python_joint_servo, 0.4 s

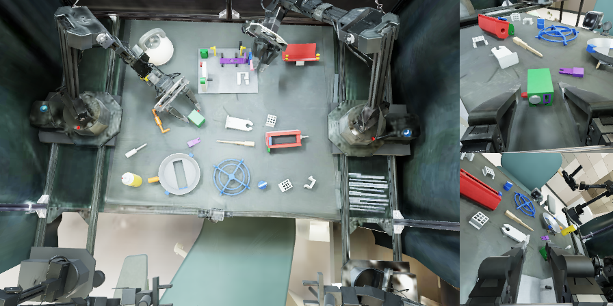R joints -50 28 2 58 103 1, 151 -107 166, -88 32 -34, -1 71 70, 25. L joints 41 29 51 82 -74 -11, 29 112 33, -61 -75 -24, -78 63 1, 52. Camera -291 -28 1016, 18 0 -98, 4 -100 0
right.servo_j([-0.879, 0.494, 0.036, 1.011, 1.796, 0.024])
right.gripper.move(0.025)
left.servo_j([0.719, 0.508, 0.890, 1.439, -1.297, -0.187])
left.gripper.move(0.052)

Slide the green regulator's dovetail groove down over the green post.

left.servo_j([0.717, 0.509, 0.892, 1.437, -1.292, -0.174])
left.gripper.move(0.047)
